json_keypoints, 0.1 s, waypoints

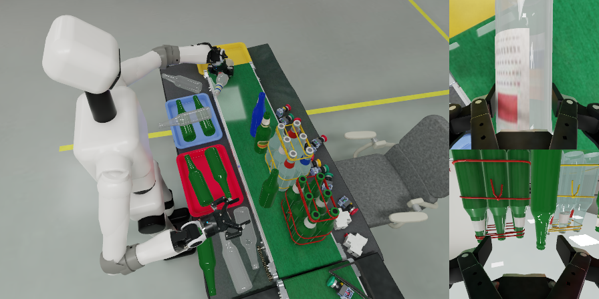R 387 -304 230, 98 20 0, -20 98 0, 88. L 501 521 97, 27 24 -93, 87 -47 13, 64. Camera 227 -661 1215, 13 53 -84, 97 -23 0
{"right": {"points": [269.5, -327.6, 230.1, 397.8, -357.0, 230.0, 376.7, -251.2, 230.2]}, "left": {"points": [469.2, 492.2, 209.4, 537.9, 501.0, 102.8, 464.7, 540.5, 91.9]}}

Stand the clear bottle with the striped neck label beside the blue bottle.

{"right": {"points": [269.3, -328.3, 230.7, 397.5, -358.0, 230.5, 376.4, -251.7, 230.5]}, "left": {"points": [468.6, 493.9, 243.6, 524.3, 504.0, 135.7, 487.6, 523.4, 126.9]}}
